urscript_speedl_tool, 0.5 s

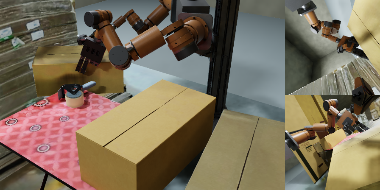R -300 770 2134, 13 2 -99, 33 -94 3, 150, tips -93 -45 167, -192 -207 93, -166 -230 93, -37 -90 43, -18 -109 36. L -335 723 1917, -12 -7 99, 22 97 9, 151, tips -97 45 167, -192 210 92, -167 233 91, -37 90 42, -18 109 35. Base. Camera 946, 0 49 87, 100 0 0

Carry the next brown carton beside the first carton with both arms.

speedl(in_tool([-0.021, 0.066, -0.001, 0.00, 0.00, 0.00]), a=5) # right
rq_move(0) # right
set_thumb([0.000, 0.000, 0.000]) # right
set_index([0.000, 0.000, 0.000]) # right
set_middle([0.000, 0.000, 0.000]) # right
set_ring([0.000, 0.000, 0.000]) # right
set_little([0.000, 0.000, 0.000]) # right
speedl(in_tool([0.016, -0.068, 0.005, 0.00, 0.00, 0.00]), a=5) # left
rq_move(0) # left
set_thumb([0.000, 0.000, 0.000]) # left
set_index([0.000, 0.000, 0.000]) # left
set_middle([0.000, 0.000, 0.000]) # left
set_ring([0.000, 0.000, 0.000]) # left
set_little([0.000, 0.000, 0.000]) # left
set_base([0.000, 0.000, 0.000])
